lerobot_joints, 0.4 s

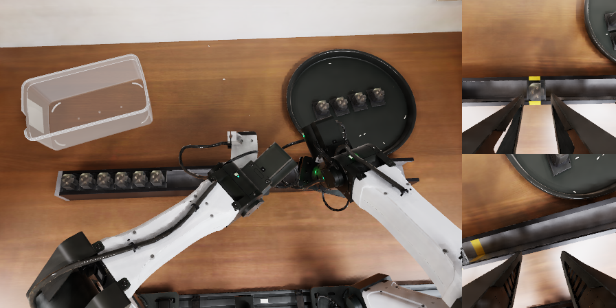R joints 19 82 53 -49 8 34, 269 -177 97, 24 -6 -97, -26 -96 -1, 61. L joints -53 98 68 -41 -23 -47, 285 -3 114, 49 0 -87, 0 -100 0, 38. Camera 66 24 792, 36 -1 -93, -4 -100 -1
{"right_j1.pos": 19.4, "right_j2.pos": 82.5, "right_j3.pos": 53.4, "right_j4.pos": -49.3, "right_j5.pos": 8.0, "right_j6.pos": 33.9, "right_grip.pos": 66, "left_j1.pos": -52.7, "left_j2.pos": 97.8, "left_j3.pos": 68.2, "left_j4.pos": -41.1, "left_j5.pos": -22.8, "left_j6.pos": -47.0, "left_grip.pos": 41}

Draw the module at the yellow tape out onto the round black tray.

{"right_j1.pos": 29.3, "right_j2.pos": 84.3, "right_j3.pos": 59.8, "right_j4.pos": -49.9, "right_j5.pos": 11.6, "right_j6.pos": 39.2, "right_grip.pos": 67, "left_j1.pos": -37.9, "left_j2.pos": 84.4, "left_j3.pos": 59.2, "left_j4.pos": -48.9, "left_j5.pos": -14.9, "left_j6.pos": -43.3, "left_grip.pos": 41}
